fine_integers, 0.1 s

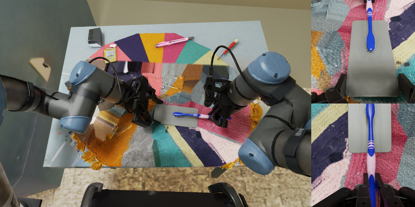R 385 -122 32, 1 27 -96, 100 -5 0, 12. L 394 57 10, -3 -71 -71, -100 4 0, 75. Camera 61 3 765, 44 8 -90, 9 -99 -5
38459,-12161,3157,-21329,-20230,-2865,1175,39375,5701,1048,17157,-17913,7105,7531

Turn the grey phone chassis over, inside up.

38629,-7645,3099,-21431,-20332,-2732,0,39382,5703,1047,17155,-17913,7107,6464
